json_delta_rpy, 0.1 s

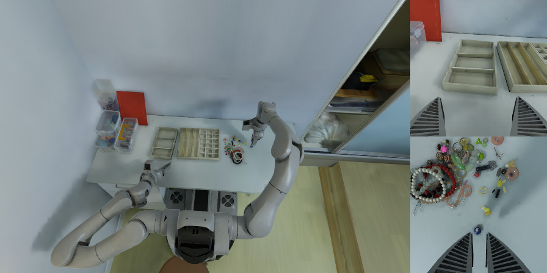R 573 -309 51, 0 0 -100, 100 -3 0, 22. L 374 258 68, 78 -4 -63, 0 -100 7, 119. Camera -165 -32 1220, 55 2 -84, 6 -100 1

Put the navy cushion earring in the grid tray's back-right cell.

{"right": {"position": {"x": -1.5, "y": 0.0, "z": -6.3}, "grip": 0.18}}
